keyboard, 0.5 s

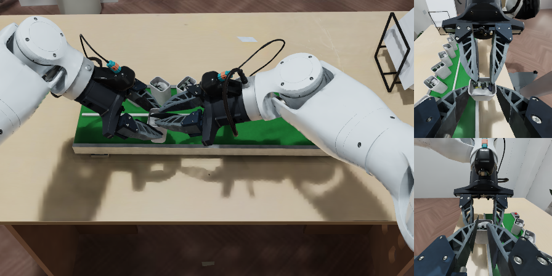R -99 695 531, -93 35 8, 9 0 100, 15. L -112 727 535, 72 69 -5, -8 0 -100, 42. Camera 869, -2 82 57, 100 2 0

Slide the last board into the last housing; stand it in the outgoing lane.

R> d1 f10 x9 L> d1 x42
